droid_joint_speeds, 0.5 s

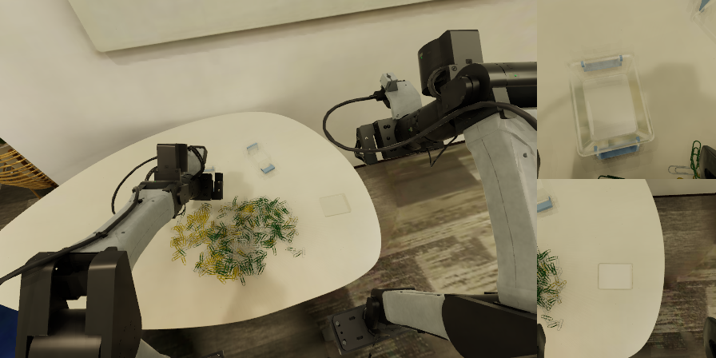R joints -13 78 98 -84 -6 -11, 276 -277 295, 44 0 -90, -1 -100 -1, 98. L joints -14 102 64 -15 7 2, 432 97 79, 56 -26 -79, -34 -94 7, 98. Camera 12 27 701, 52 -14 -84, -27 -96 0

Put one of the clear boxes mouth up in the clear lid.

[0.00, 0.00, 0.00, 0.00, 0.00, 0.00, 0.00, 0.00, -0.01, -0.02, 0.00, -0.02, 0.02, 0.00]
